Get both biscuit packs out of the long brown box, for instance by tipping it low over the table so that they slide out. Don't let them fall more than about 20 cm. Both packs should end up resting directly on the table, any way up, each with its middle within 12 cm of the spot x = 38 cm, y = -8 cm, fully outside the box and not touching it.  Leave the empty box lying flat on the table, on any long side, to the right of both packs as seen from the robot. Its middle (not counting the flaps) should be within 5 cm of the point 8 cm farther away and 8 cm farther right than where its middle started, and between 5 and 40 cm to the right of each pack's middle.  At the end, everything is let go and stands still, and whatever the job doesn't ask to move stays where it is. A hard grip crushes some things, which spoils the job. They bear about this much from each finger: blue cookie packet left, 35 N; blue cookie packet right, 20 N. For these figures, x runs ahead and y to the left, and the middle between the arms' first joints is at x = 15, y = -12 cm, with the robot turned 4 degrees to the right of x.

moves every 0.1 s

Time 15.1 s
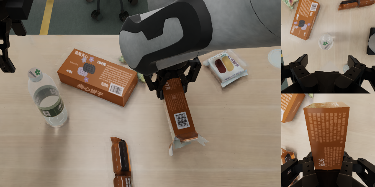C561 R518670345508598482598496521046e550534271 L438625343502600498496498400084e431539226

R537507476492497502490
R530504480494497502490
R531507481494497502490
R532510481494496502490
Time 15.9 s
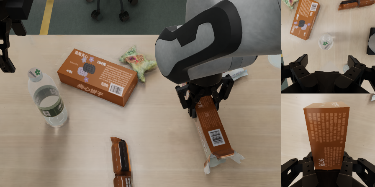C561 R539678336510595471597497523046e553534273 L438625343502600498496498400084e431539226

R523531495495496502490
R516528496496496503490
R509528500496497503490
R504526503497497503490
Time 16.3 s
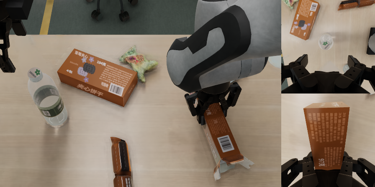C561 R545685334511595469597497524046e555535279 L438625343502600498496498400084e431539226

R502524505497497503490
R501522507498498503490
R501519508498499502490
R500514508
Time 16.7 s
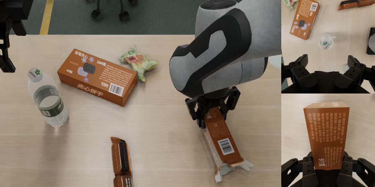C561 R546690334511594469596498526046e556537284 L438625343502600498496498400084e431539226

R499512508
R498512509
R498513509
R497514509
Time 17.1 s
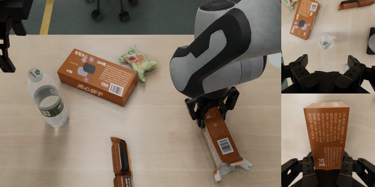C561 R546692335511594469596498527046e557538287 L438625343502600498496498400084e431539226

R497513508
R497510507
R498508506
R498506505
